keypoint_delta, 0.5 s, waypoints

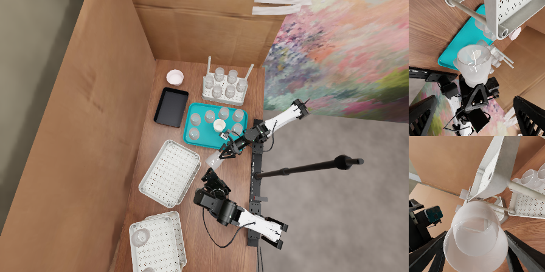R 82 1019 178, -85 7 -52, -14 93 35, 60. L 55 945 71, -1 68 74, -59 -60 54, 90. Camera 1310, 0 96 27, 100 0 0

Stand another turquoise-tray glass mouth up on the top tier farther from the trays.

R504494495500494511499460489 L501507513502501501504499501
